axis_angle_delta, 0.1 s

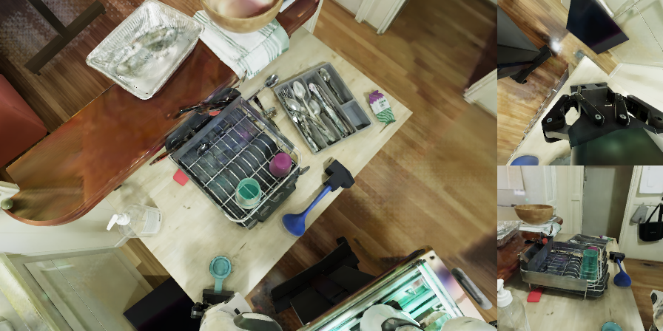R 306 412 35, 9 13 -99, 60 79 16, 56. Camera 442 217 915, 23 -13 -97, -49 -87 0

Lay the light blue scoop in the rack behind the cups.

position: -0.2 -0.2 3.1; rotation: -0.78 0.63 0.08 0.2; gripper: 1.6
